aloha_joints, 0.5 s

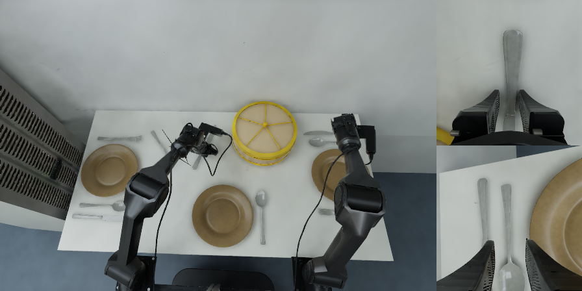R joints -8 118 -93 -28 55 102, 459 -456 123, 25 -43 -87, -95 5 -30, 25. L joints -23 132 -102 -1 52 -2, 451 88 13, 17 -7 -98, 38 92 0, 26. Camera 12 -1 990, 43 2 -90, 1 -100 -2
[-0.402, 2.307, -1.773, -0.021, 0.915, -0.035, 0.26, -0.140, 2.062, -1.624, -0.496, 0.964, 1.776, 0.25]

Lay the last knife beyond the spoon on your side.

[-0.401, 2.315, -1.775, -0.016, 0.912, -0.039, 0.00, -0.140, 2.062, -1.624, -0.496, 0.964, 1.776, 0.25]
